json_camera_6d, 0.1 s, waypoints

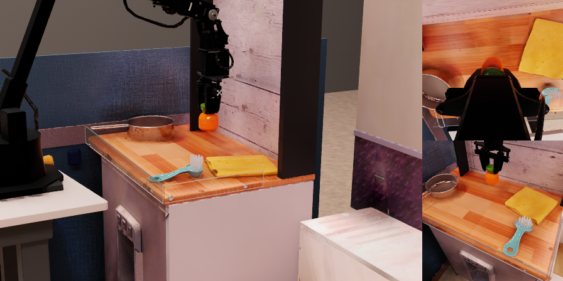R -5 -66 1285, -1 96 26, 37 25 -90, 31. Camera 362, 1 -96 -26
{"arm": {"position": [-0.005, -0.066, 1.285], "rotation": [0.930, -0.084, 0.357, 0.367, 0.251, -0.896], "gripper": 0.031}}

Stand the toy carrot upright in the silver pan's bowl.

{"arm": {"position": [-0.062, -0.082, 1.329], "rotation": [0.929, -0.102, 0.356, 0.370, 0.248, -0.895], "gripper": 0.000}}
